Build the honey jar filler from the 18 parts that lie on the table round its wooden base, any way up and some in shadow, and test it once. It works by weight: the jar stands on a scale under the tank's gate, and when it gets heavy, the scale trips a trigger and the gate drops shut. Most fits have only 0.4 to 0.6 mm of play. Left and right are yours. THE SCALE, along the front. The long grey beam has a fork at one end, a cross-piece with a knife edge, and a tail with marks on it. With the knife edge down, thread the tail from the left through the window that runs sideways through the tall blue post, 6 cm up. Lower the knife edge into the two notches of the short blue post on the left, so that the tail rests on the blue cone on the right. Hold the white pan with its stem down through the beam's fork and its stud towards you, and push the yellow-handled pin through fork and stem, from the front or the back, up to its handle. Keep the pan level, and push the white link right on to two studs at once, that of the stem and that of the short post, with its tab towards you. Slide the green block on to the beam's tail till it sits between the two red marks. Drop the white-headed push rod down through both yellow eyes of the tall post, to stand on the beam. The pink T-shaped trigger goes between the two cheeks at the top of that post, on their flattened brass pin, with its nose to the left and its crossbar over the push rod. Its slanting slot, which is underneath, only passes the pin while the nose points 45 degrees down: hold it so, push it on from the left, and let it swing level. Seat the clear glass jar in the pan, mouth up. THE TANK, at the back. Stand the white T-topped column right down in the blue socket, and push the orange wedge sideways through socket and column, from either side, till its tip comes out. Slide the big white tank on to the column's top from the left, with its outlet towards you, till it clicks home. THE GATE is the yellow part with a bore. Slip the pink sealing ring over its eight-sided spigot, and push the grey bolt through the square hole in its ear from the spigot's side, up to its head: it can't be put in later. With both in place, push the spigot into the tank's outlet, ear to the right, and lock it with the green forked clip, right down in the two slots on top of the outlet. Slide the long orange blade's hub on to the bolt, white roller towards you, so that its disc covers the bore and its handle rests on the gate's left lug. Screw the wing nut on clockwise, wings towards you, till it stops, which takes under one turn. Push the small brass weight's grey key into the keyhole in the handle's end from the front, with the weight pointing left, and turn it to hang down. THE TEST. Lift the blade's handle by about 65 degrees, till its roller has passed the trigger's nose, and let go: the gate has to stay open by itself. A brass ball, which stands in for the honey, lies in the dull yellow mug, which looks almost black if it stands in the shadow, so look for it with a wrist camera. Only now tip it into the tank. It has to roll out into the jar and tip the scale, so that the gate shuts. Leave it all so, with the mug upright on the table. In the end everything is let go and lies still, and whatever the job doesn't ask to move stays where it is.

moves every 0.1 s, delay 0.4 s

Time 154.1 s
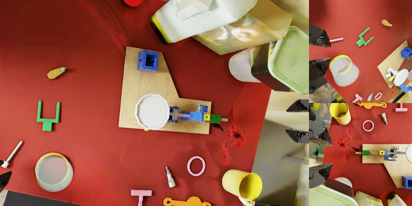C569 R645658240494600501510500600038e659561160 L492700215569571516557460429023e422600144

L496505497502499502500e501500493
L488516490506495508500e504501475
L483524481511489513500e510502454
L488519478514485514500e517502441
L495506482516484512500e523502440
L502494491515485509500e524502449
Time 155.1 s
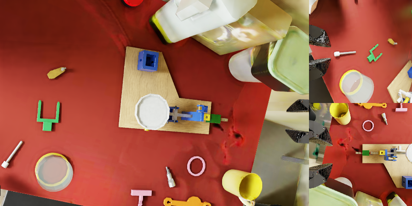C569 R645658240494600501510500600038e659561160 L484707210541576550580497440023e429601120

hold
hold
L502505502500500500513
L504511505500500500513
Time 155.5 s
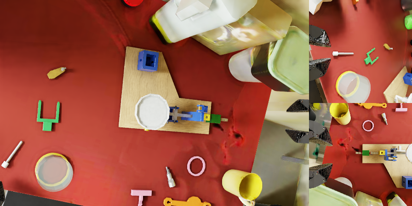C569 R645658240494600501510500600038e659561160 L485705209538575554582500442023e433601114

L504511504500500500510
L504511504
L504512505
L503511505
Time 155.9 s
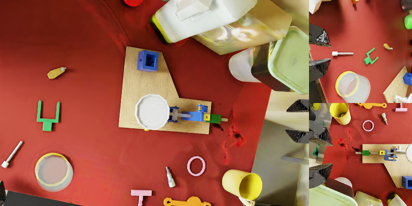C569 R645658240494600501510500600038e659561160 L486707210538574555582500443032e432603115

L504511505
L504512506
L506512508
L504509506
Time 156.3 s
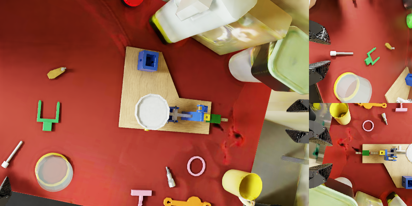C569 R645658240494600501510500600038e659561160 L488711212538574555582500442035e431608118

L503506504
L502506502
L501504501499500500465
L500502500499500500465
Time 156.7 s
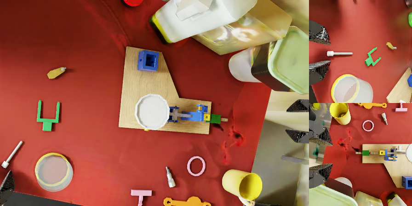C569 R645658240494600501510500600038e659561160 L490715215538574555582500442035e431612121

L499501500500500500474
L499501501500500500490
L500501500500500500490
L500501500499500500490
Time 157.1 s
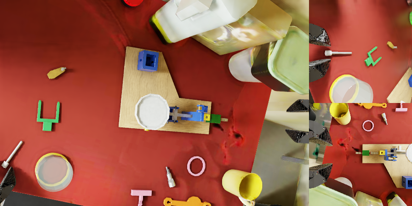C569 R645658240494600501510500600038e659561160 L490716215538575554582500442011e430614122

L500495499
L500489500
L500472500
L500459500
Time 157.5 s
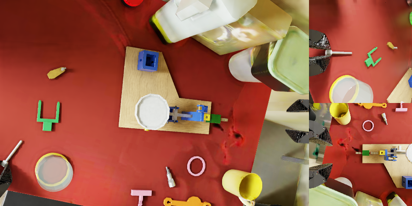C569 R645658240494600501510500600038e659561160 L490716216538575554582500442011e430613122

L499471502
L499489502
hold
hold
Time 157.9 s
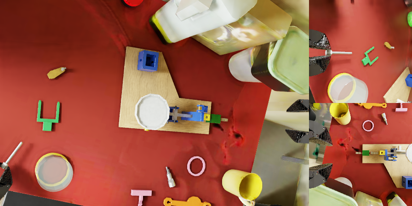C569 R645658240494600501510500600038e659561160 L490707215539575553582499442011e430610121

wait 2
L500499501501501500490e500500501
L503498505502505502490e497499507
L506495510504511503490e492498516
L512492515506518505490e488496526
L516490518507523507490e486495534
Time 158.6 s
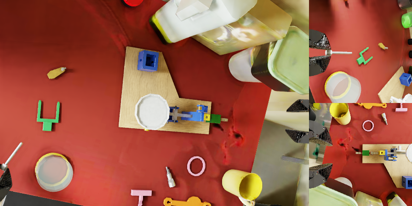C569 R645658240494600501510500600038e659561160 L491704216539575554581500441011e430606121

L523488520508528508490e485495542
L528487520509533509490e486494550
L533487519510537510490e489494556
L538487517511540511490e493494562
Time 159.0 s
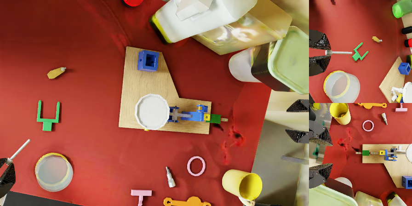C569 R645658240494600501510500600038e659561160 L495701220546574549566509426011e427605129

L542488514511542513490e498494567
L545489512512544515490e504495571
L547488511513545515490e511496572
L548488510514544516490e519497572
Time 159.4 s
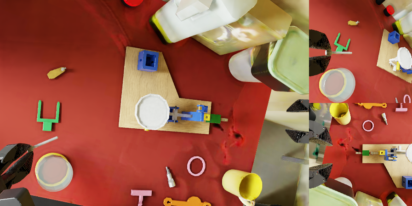C569 R645658240494600501510500600038e659561160 L507696227556576533519527406011e423603150

L548488510516543516490e526499570
L552486510518542516490e533501568
L553484512520538516490e540502564
L556479514521535515490e545502559
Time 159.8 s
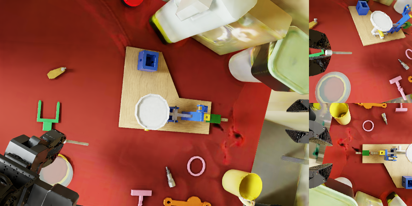C569 R645658240494600501510500600038e659561160 L527692231550586511447540425011e429602181

L559475513522532512490e549504552
L561471512522528510490e551504545
L560469509522524508490e552505538
L560466507522521506490e551505532
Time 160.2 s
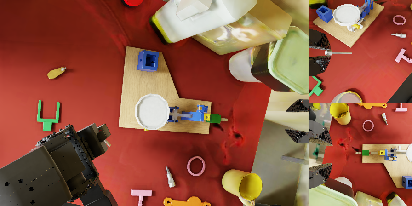C569 R645658240494600501510500600038e659561160 L547685236535593514411537475011e444603204

L555465503520517504490e548505525
L551465500517513502490e544504519
L544468499515510501490e538504514
L536473498512508500490e531503510
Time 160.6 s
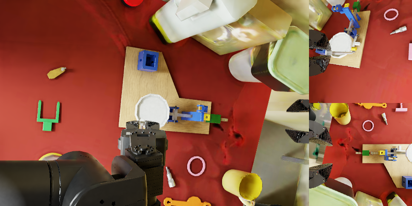C569 R645658240494600501510500600038e659561160 L570673240531589532405527516011e463604219

L526480497508506499490e522502506
L515488498505503499490e513501503
L506496499e506501501
hold
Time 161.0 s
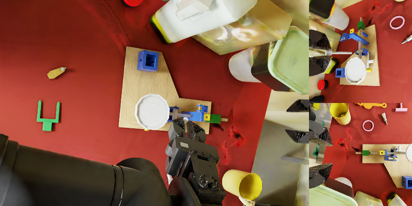C569 R645658240494600501510500600038e659561160 L584662240535583544408522532011e475605225

hold
hold
hold
L506504503502500502490e509503502
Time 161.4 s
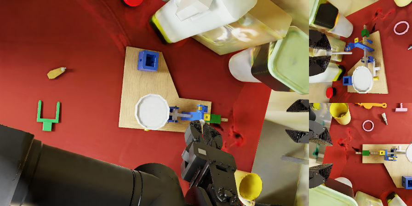C569 R645658240494600501510500600038e659561160 L588659240536581546409521535011e480606226

L521514507507501505490e530510504
L538524508512502507490e553519504
L547530502514503509490e565524500
L546526497514503508490e562523494
L533517494510502505490e544516493
L514509496504501502490e519507496
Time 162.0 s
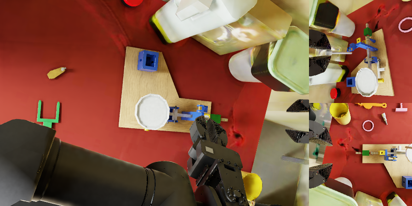C569 R645658240494600500510500600038e659561160 L598664243532576557408510538011e493610226

L503503499
hold
hold
hold
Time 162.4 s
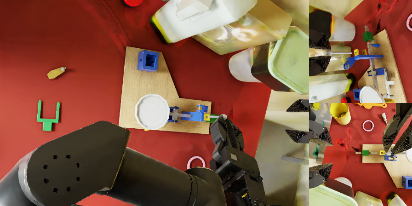C569 R645658240494600500510500600038e659561160 L609669242529571564409500541011e507616225

L500501501
L499502500
L499503499
L499503499
L499503499
L499503499e502494501
L499502499e502493502
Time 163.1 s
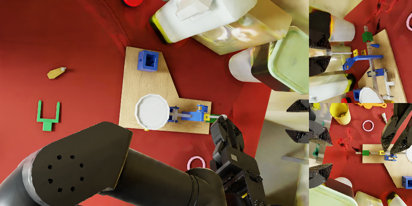C569 R645658240494600500510500600038e659561160 L609670242529571565409500541011e508616225

L500500500
L501501499
hold
L500502500
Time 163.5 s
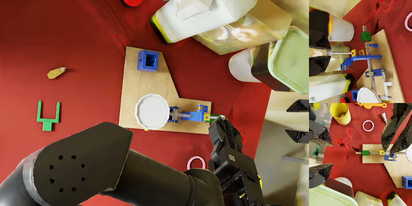C569 R645658240494600500510500600038e659561160 L608671242529571565408500540011e508615225

hold
L500502500
L500502500
L500503500e503495501
L500503500e503494501
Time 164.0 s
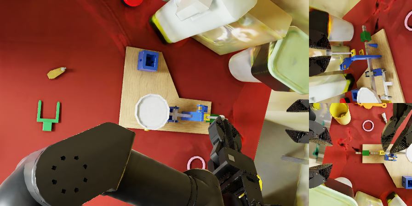C569 R645658240494600500510500600038e659561160 L608672241529571565409500541011e508615226

hold
L500501500
L500502500
L500502500
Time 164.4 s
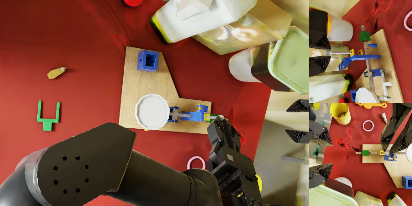C569 R645658240494600500510500600038e659561160 L609672242529571565409501540011e508614226

L499503500
L499503500
L499503500
hold
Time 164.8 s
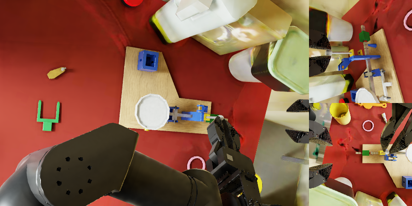C569 R645658240494600500510500600038e659561160 L609673241529571565409500541011e508614226

hold
hold
hold
L500506500
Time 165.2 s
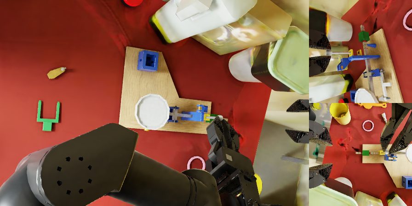C569 R645658240494600500510500600038e659561160 L609674241529571565409500541011e508614226

L500512500
L500516500
L500511500
L500507500
L500505500
L500506500
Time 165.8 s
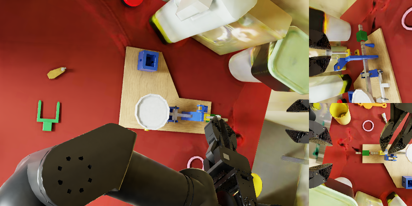C569 R645658240494600500510500600038e659561160 L609677241529571564409501541011e508616225

L500507500
L500511500
L500514500
L499512500
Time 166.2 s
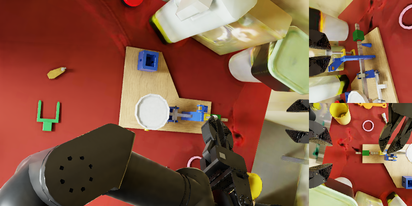C569 R645658240494600500510500600038e659561160 L609680241529571564409501541011e509618225

L499506500500500501514
L500502500500500501509
L500501500500500501507
hold
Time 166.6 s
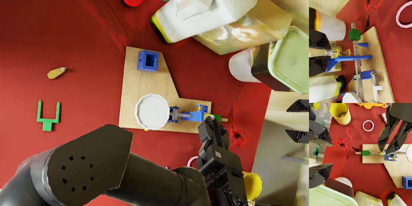C569 R645658240494600500510500600038e659561160 L609684241529571564409501541011e509619224

hold
hold
hold
L498494496
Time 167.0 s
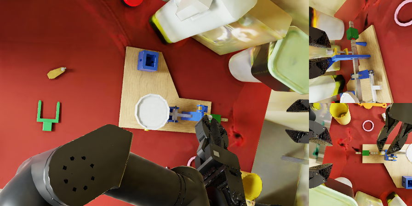C569 R645658240494600500510500600038e659561160 L608685241528571564409499541018e509619224

L496489491
L495471485500500499540
L493456482500500499540
L498467489500500498540
L501487497500500499540
L499499500500500500536
L500499500500500500526
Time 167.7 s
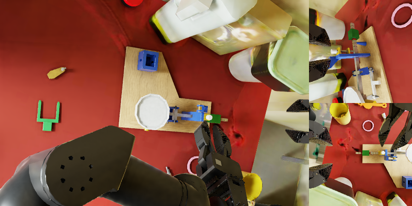C569 R645658240494600500510500600038e659561160 L606674236528571565409499540051e508617225

L501499500500500500513
L501499501500500500504
hold
hold
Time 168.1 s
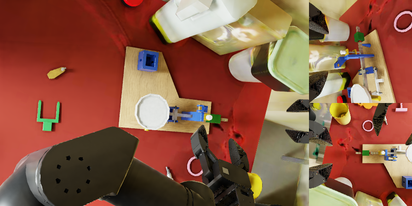C569 R645658240494600500510500600038e659561160 L605673235528571564409499540088e508615226

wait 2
L499501499499500499500e497502500
L495504498496500498500e489508499
L488509496492499497500e478517497
L481514496488497496500e468525494
L474517496485496495500e458530490
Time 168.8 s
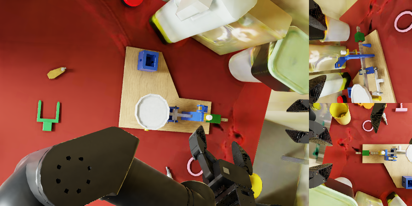C569 R645658240494600500510500600038e659561160 L606672235528571564409500540092e506616225

L465518497484496494500e448532485
L456519499485495493500e439531478
L446520501486493494500e433527471
L437520501487493496500e430520464
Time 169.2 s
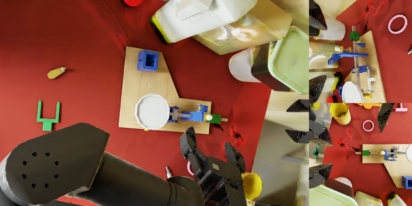C569 R645658240494600500510500600038e659561160 L597678234531580552408512537092e492625222

L430518501490494497500e428510459
L423516498493495500500e428497455
L420513492495498503500e432484454
L422509486497501506500e439472457
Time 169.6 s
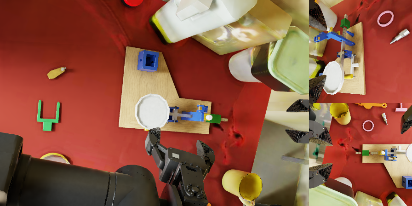C569 R645658240494600500510500600038e659561160 L579684234534585540407524528092e471632213

L426506481499504509500e448462462
L433503475500507510500e458454468
L442500470499510511500e467449476
L451498467498513512500e478448485
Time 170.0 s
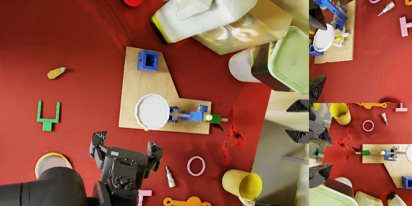C569 R645658240494600500510500600038e659561160 L546690230530589534406522525092e443626195

L460497467498514512500e487451492
L469498469498513511500e494457498
L476498472497512509500e498466500
L484499477497510506500e500473502
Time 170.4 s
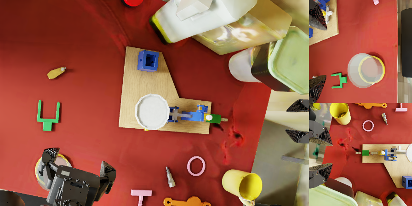C569 R645658240494600500510500600038e659561160 L526690220522593529407511536092e431611187

L491499487499506504500e501483503
L496500494500503502500e501494502
L499500498
hold
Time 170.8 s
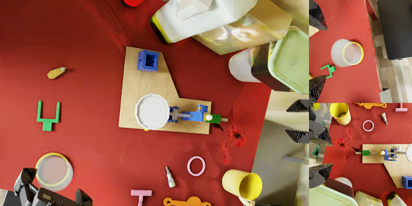C569 R645658240494600500510500600038e659561160 L516689209515596523414501551092e429597185

hold
hold
R496502500500498500500e500501501
R486508499498493501500e498506507
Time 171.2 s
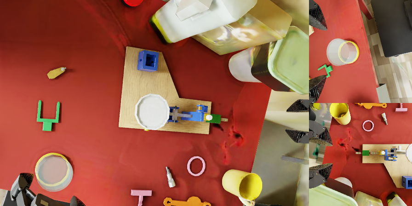C569 R645658240494600500510500600038e659561161 L515689208514597522415500553092e429594186

R469518497495486503500e496514515
R453526494492480505500e494523523
R442533489490475507500e492532527
R435538482489471509500e490540529
R431542474488468510500e488547529
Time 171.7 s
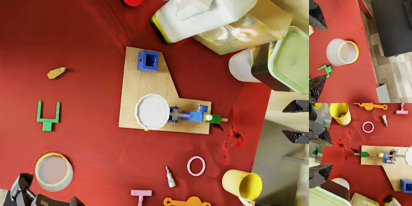C569 R640661239493600497500503600038e658564164 L515689207514597522415500553092e429594186

R430542466488466512500e485554528
R432541460488465513500e483559524
R439538457489465513500e481562519
R444536456490467513500e479564514
